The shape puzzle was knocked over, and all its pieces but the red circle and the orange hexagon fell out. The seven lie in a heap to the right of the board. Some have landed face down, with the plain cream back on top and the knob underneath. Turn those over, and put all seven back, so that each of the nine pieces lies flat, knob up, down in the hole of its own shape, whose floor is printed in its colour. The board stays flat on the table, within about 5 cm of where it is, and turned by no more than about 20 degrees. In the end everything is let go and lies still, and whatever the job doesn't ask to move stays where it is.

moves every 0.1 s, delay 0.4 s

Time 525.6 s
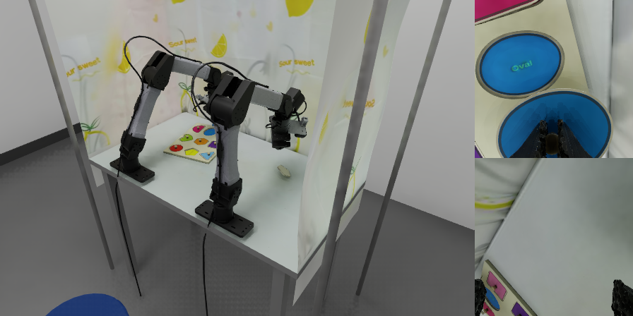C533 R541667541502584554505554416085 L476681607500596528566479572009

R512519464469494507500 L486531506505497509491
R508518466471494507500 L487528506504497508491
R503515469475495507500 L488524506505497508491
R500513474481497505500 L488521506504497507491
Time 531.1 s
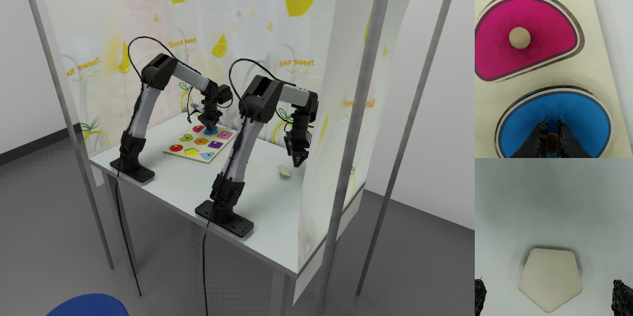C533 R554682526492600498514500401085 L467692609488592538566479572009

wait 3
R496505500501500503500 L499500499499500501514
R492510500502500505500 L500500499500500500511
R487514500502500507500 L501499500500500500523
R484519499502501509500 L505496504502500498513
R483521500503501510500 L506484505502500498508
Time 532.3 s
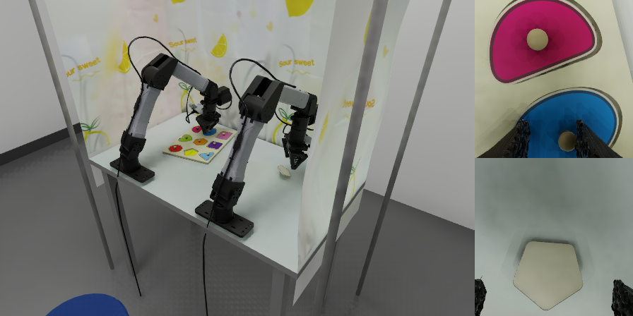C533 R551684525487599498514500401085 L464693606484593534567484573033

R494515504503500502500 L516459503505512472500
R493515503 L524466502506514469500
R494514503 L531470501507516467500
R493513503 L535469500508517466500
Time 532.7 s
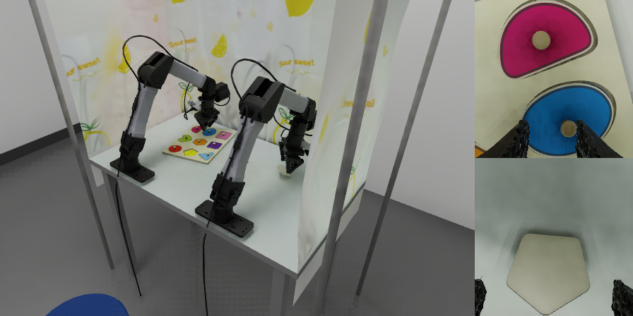C533 R547688524481598500513502401085 L463687604489594532568484571033

R494511504 L537466501509517465500
R494509504 L536467509510513471500
R495507505 L535466510511512472500
R495505505 L534466510511511473500
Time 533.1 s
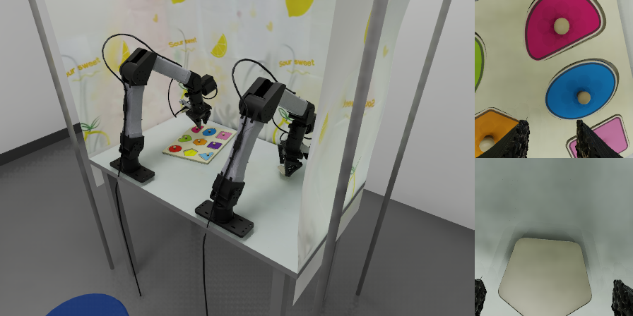C533 R546691524480598500513503401085 L460682598510596528570473566033

R495505505 L530467508511511473500
R495504505 L529466512512508477500
R495505505 L529466514512508478500
R495504504 L528466514512507479500
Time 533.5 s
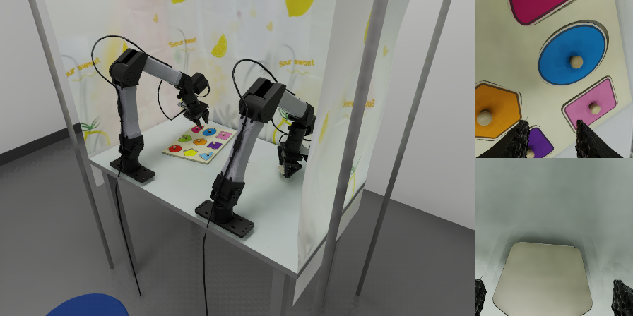C533 R546692523480598500513503401085 L463680594531592524570461560033

R497503503 L526466512512507478500
R499501501 L525465512512508478500
L525464512512508478500
L525465515513507481500
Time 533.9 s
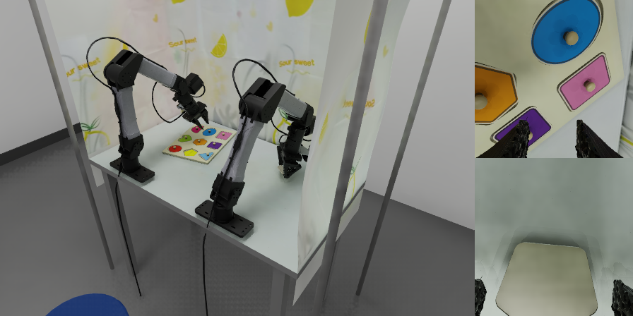C533 R545693524480598501513504401085 L465679591543588521568453556033

L524467516513505484500
L522468517513504486500
L521469517513503487500
L520470517513503488500
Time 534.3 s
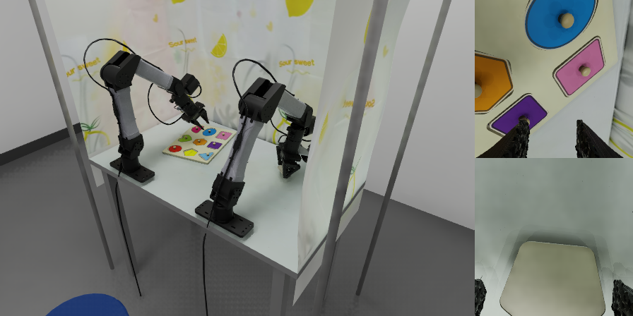C533 R545693525479598502513505401085 L465678589553583518565447554033

L519471518512503488500
L518473517512502489500
L515478515510501491500
L512482514508501493500
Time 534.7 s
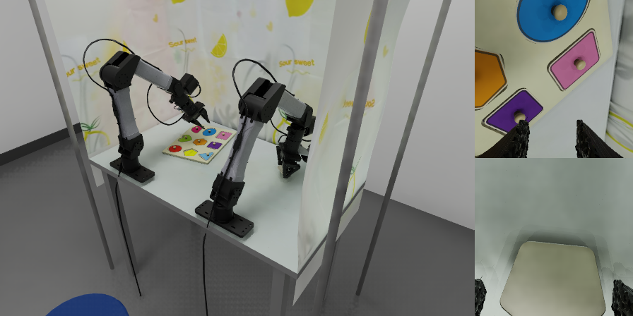C533 R545693525479598502513505401085 L467677589556581518564444553033

L509486511506500495500
L507490508504500496500
L505493506503500497500
L503495505
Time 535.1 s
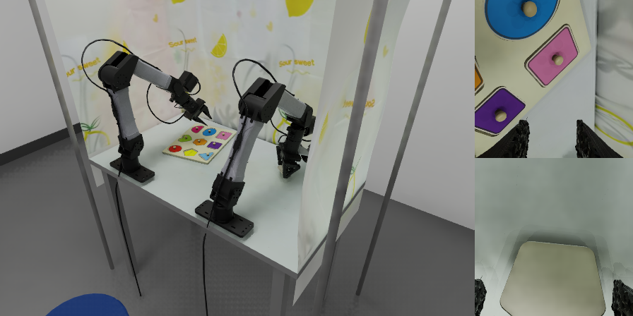C533 R545693525479598502513505401085 L469673591561576522561437548033

L501497503
L500498502
hold
hold
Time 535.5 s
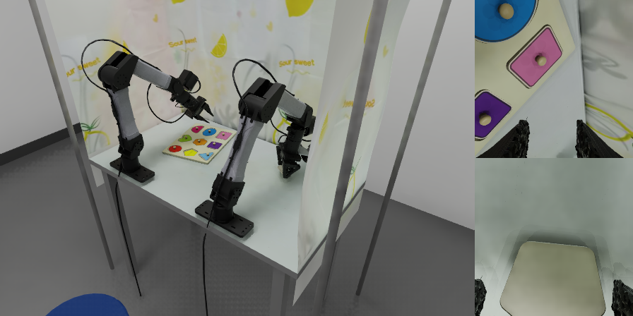C533 R545693525479598502513505401085 L471671592564573524559433545033

hold
hold
hold
R500500500499500500460
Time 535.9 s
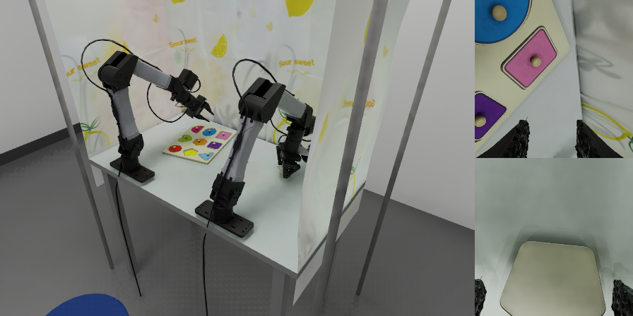C533 R545693525479598502512505401085 L471670593564572525558432545033

R500500500499500500460
R500500499499500500460
R500500500499500500460
R500500500499500500460
R499500500500500500460
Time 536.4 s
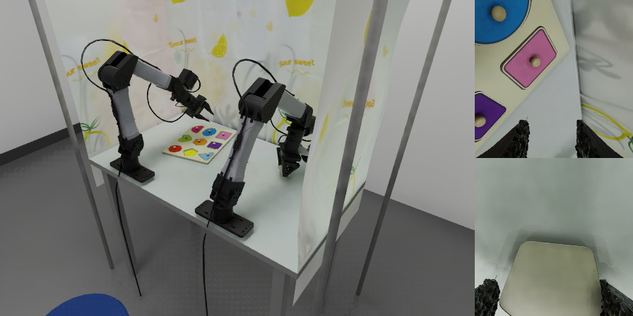C533 R545693525479598502512505401063 L471670593564572525558432545033

R502491500
R505481501
R504467506502502504490
R503456512505503506490
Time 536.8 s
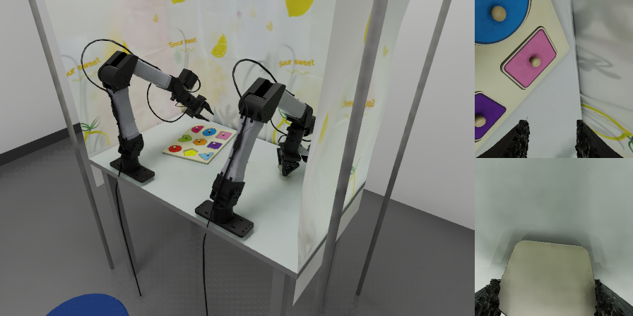C533 R545693525479598502512505401059 L471670593564572525558432545033

R500462510505503507490
R486469513506504512490
R475474518506506516490
R478480516505505514490
R477481520506505514490
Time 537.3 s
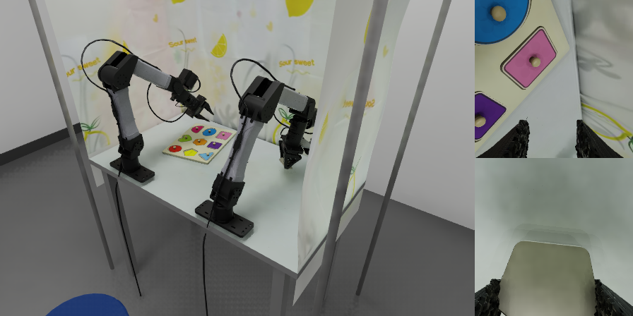C533 R547685528479598505512507401059 L471670593564572525558432545033

R473481523506505514490
R469479529507505516490 L501497494500501494500
R468477531508505516490 L503493489500503486500
R468477531507506517490 L504490484500504480500
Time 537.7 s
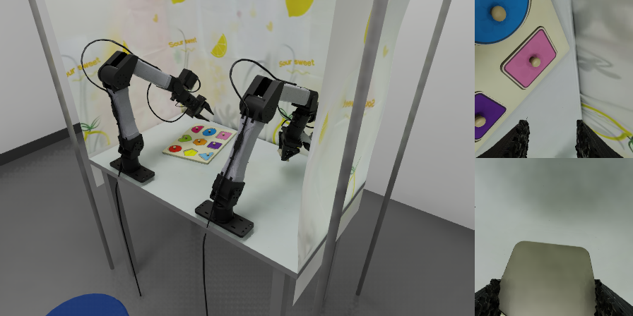C533 R543679531469594510506513401059 L471670593564572525558432545033

R468476530507506518490 L506488482500505476500
R468476530506506519490 L509485482500507474500
R468475530506506519490 L511482482501509473500
R468475530505506520490 L512479482501511473500
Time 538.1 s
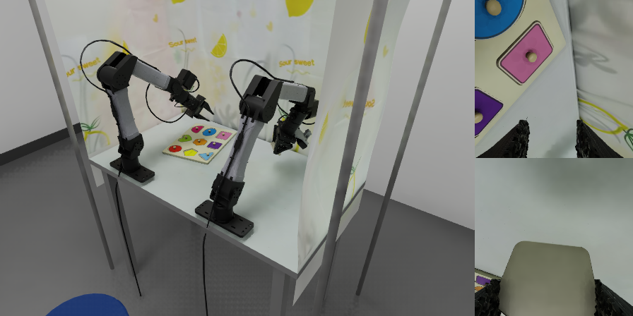C533 R536675538458589516501518402059 L471669592569569524555429544033

R467474530505506520490 L512477480502512473500
R467473530504506520490 L513476480502514473500
R467473529504505521490 L513479478502515474500
R467472529504505521490 L514483478502516476500
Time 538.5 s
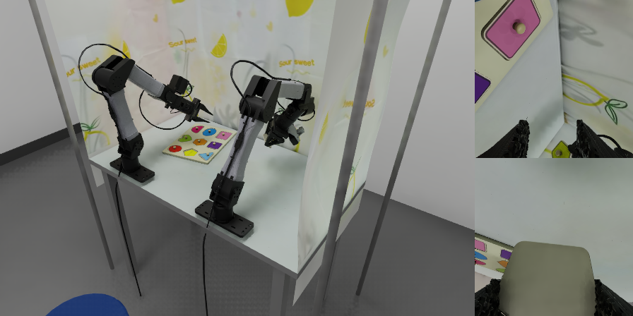C533 R528670546446581522493522403060 L472667587583553518542420543033

R468473528503505521490 L514487477501517477500
R467473527502505522490 L515488477502519479500
R468473527502505521490 L515487476503520479500
R475478519502504517490 L510488479504515484500
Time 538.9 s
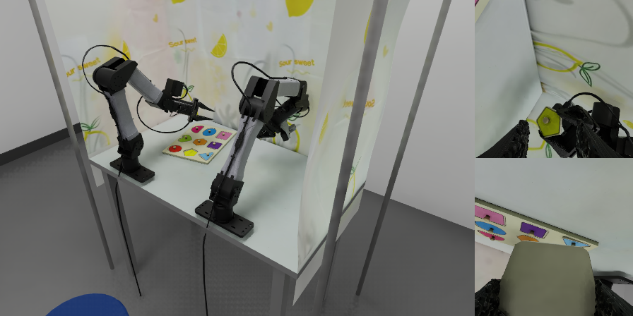C533 R520665554435571526486523404060 L476661582595531509526411537033

R477479516502504516490 L512489480503510489500
R479480515501503515490 L515489480503506493500
R478482516501503514490 L516495481501504496500
R481484514501502512490 L513500487
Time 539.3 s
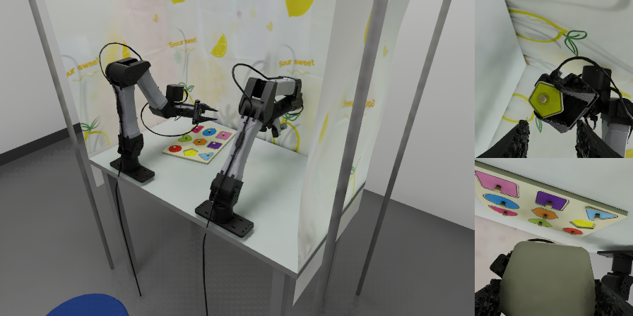C533 R512661561425560529480521404060 L480660579599513494514407534033

R482485511502502510490 L508503495
R486487510502502509490 L505504500
R487488509502502508490 L503504501
R487490509503502507490 L503504500
